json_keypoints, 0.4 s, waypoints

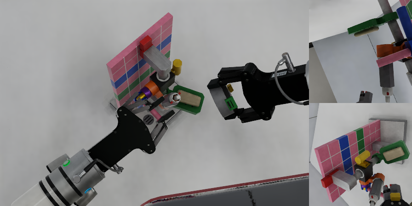R 295 -91 285, 19 72 -67, -69 -39 -61, 54. L 301 11 260, 51 -86 -1, 81 48 34, 20. Camera 100 55 831, 35 -6 -93, -16 -99 0
{"right": {"points": [272.2, -177.1, 365.7, 320.5, -76.7, 307.7, 269.4, -105.2, 262.8]}, "left": {"points": [240.1, 114.0, 260.7, 317.7, 20.4, 266.7, 285.2, 1.2, 253.1]}}

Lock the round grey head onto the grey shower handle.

{"right": {"points": [293.6, -154.5, 379.4, 311.6, -44.8, 331.4, 282.2, -51.2, 317.2]}, "left": {"points": [240.2, 114.0, 260.6, 318.1, 20.7, 266.8, 285.0, 1.1, 252.9]}}
